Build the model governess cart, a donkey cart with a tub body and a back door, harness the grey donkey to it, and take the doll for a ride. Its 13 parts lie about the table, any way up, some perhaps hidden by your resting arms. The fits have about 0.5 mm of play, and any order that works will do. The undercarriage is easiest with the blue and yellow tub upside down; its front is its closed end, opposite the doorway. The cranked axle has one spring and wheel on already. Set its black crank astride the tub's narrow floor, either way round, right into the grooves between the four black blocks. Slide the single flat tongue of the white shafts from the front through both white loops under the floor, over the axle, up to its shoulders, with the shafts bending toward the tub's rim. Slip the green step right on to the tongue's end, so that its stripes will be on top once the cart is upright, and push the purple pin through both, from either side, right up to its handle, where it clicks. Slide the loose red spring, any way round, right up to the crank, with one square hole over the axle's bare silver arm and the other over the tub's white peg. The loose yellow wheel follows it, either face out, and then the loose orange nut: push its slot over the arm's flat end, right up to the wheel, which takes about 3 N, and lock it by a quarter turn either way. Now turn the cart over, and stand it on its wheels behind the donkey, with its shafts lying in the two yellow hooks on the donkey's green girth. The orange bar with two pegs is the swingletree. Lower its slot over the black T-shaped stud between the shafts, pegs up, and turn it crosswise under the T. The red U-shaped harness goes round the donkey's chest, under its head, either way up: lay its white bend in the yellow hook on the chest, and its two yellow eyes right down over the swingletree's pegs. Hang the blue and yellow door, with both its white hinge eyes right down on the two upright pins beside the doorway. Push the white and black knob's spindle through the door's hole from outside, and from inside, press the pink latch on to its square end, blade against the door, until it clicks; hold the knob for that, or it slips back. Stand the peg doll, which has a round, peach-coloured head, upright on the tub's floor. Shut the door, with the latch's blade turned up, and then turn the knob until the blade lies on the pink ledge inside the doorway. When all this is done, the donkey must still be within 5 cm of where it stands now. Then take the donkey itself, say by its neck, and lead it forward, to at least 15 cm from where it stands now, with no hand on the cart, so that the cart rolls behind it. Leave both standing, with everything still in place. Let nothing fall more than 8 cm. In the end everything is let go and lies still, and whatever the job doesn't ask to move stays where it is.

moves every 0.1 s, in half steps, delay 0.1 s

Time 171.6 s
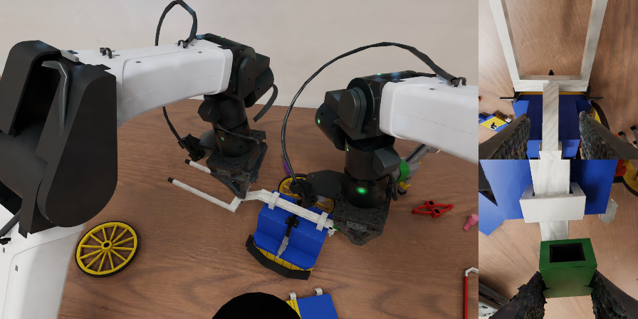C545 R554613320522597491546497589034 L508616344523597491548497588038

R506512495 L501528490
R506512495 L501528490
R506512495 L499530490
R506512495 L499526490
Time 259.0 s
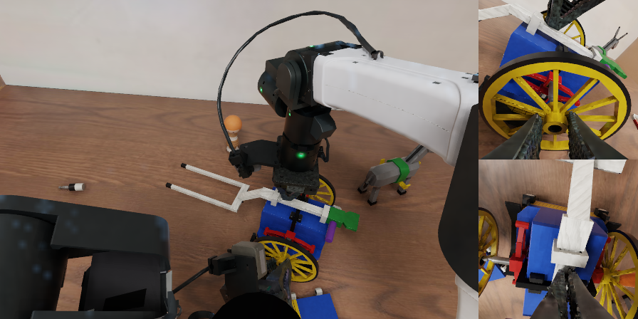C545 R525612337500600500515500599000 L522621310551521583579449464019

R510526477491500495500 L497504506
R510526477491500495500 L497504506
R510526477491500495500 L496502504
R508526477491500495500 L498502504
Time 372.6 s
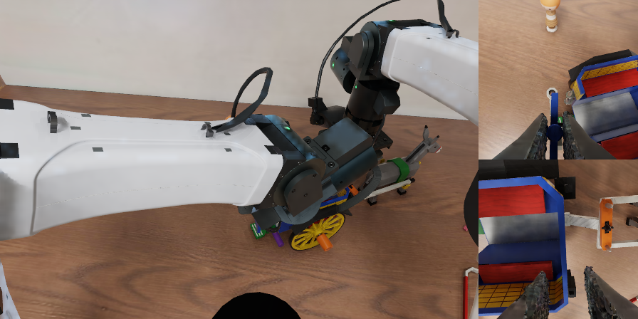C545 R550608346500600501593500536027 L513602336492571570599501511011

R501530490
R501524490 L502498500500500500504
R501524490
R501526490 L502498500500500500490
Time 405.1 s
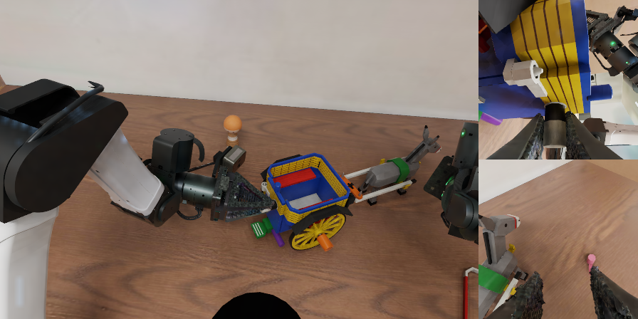C545 R608605339561550562571501429037 L518616334598511483507403477016

R568648473492512503500
R558650480490504503500
R535608484488498503500
R511564489488496503500
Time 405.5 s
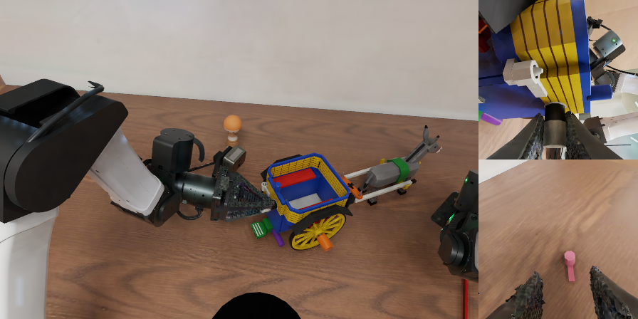C545 R619626335567548557564502423037 L518616334598511483507403477016

R500518500
R502508502
R502512500
R502512500
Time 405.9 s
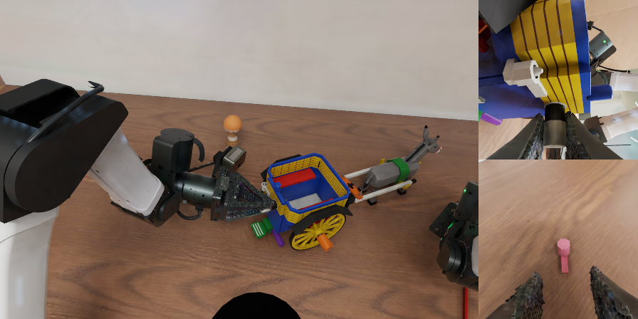C545 R620630335566550557565501424037 L518616334598511483507403477016

R502512498
R504506498
hold
hold
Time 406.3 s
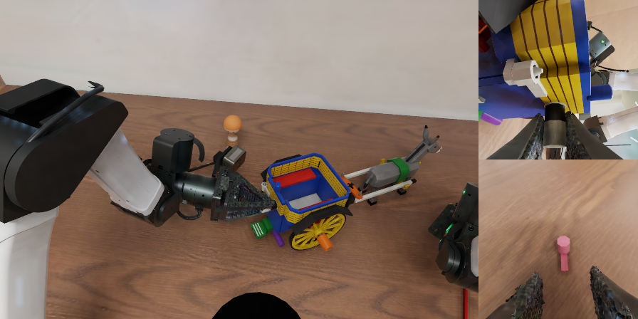C545 R620631335565551556565500424037 L518616334598511483507403477016

hold
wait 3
R511508513
R524516524502502500500
R531518531
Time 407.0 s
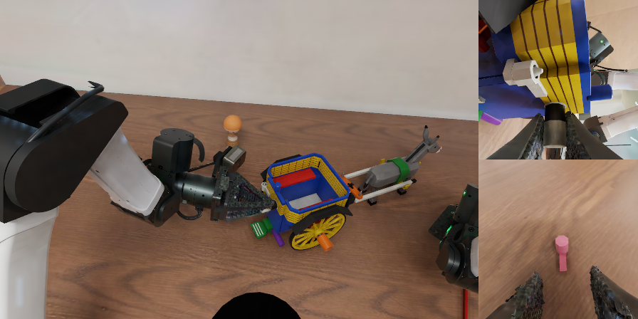C545 R621632335565551556565500424037 L518616334598511483507403477016

R532510537
R521500528
R516498522
R514496521504500498500
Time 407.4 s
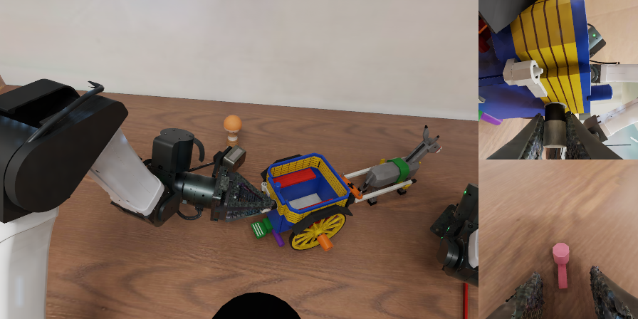C545 R625636338566552555564500423037 L518616334598511483507403477016

R516498522
R516498522
R518498522
R518498522
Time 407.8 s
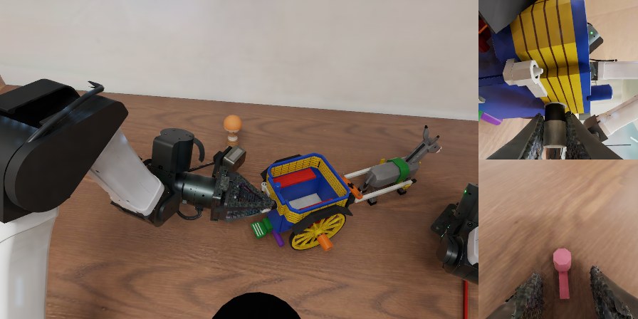C545 R627638340566552555564500423037 L518616334598511483507403477016

R514496519
R512496519
R514496519
R514496519
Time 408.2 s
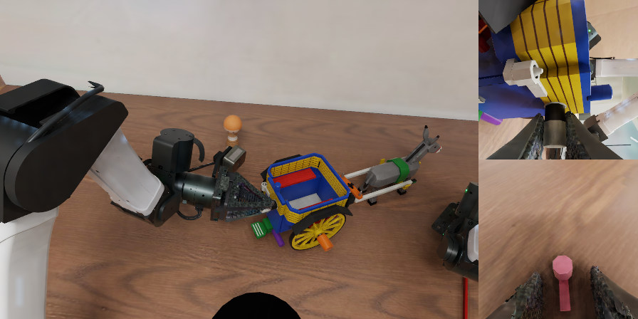C545 R628639341566552555564500423037 L518616334598511483507403477016

R512494517
R507492513
R507490513
R505490512
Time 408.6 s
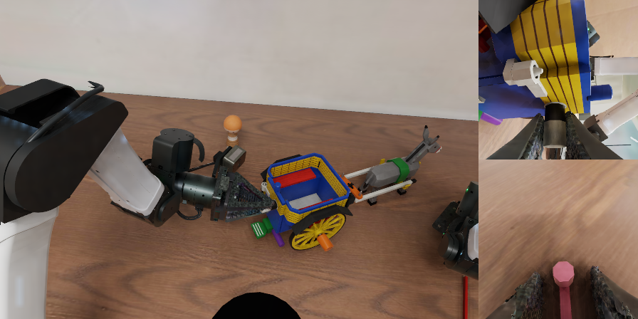C545 R629639342566551555564500423037 L518616334598511483507403477016

R505490512
R505494508502500498473
R502496504502500498473
R500500502500500500488
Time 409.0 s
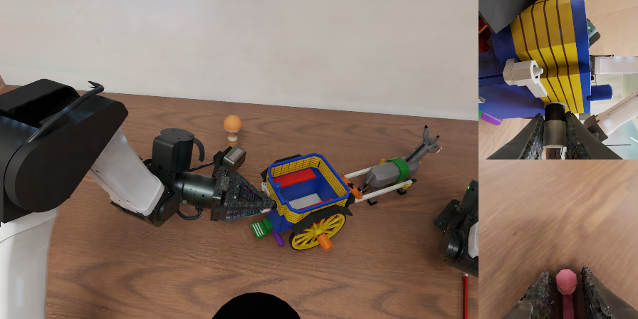C545 R630638343566550555564501423023 L518616334598511483507403477016

hold
hold
hold
R500502500500500500505
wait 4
R500484500
R500468500
R486434497501502514500
R472404497507504527500
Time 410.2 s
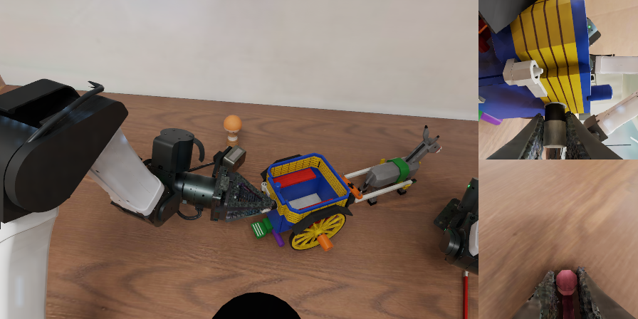C545 R630638343565553554564499423015 L518616334598511483507403477016

R464404504518508536500
R465416516528512541500
R461452510525516552500
R454470503524516558500
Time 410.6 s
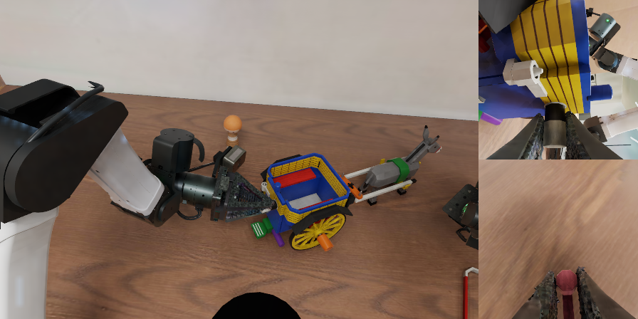C545 R625630340555567549559510420015 L518616334598511483507403477016

R448468505526520564500
R446464507527522568500
R442462508523530572500
R439466508520536576500
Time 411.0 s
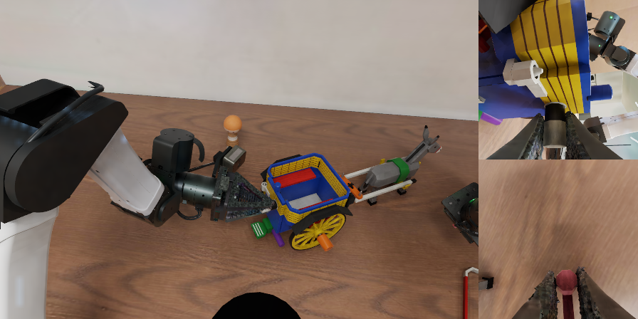C545 R616631337534582546543529415015 L518616334598511483507403477016

R436466506514542579500
R436468506510548581500
R438470506502554578500
R436478504496556579500
